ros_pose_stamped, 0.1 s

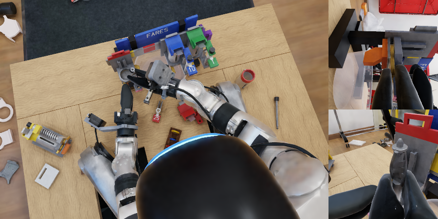R 369 19 313, 68 71 -17, 72 -69 -3, 9. L 350 50 273, 93 -38 2, -2 2 100, 5. Camera 118 34 942, 21 -9 -97, -38 -92 0
right_pose: {position: {x: 0.3689, y: 0.0190, z: 0.3134}, orientation: {x: -0.709, y: -0.291, z: -0.586, w: 0.263}}
right_gripper: {position: 0.0095}
left_pose: {position: {x: 0.3501, y: 0.0496, z: 0.2727}, orientation: {x: 0.577, y: 0.393, z: 0.395, w: 0.597}}
left_gripper: {position: 0.0045}

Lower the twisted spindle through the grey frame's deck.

right_pose: {position: {x: 0.3690, y: 0.0191, z: 0.3133}, orientation: {x: -0.708, y: -0.293, z: -0.586, w: 0.264}}
right_gripper: {position: 0.0000}
left_pose: {position: {x: 0.3501, y: 0.0494, z: 0.2728}, orientation: {x: 0.577, y: 0.393, z: 0.395, w: 0.597}}
left_gripper: {position: 0.0171}
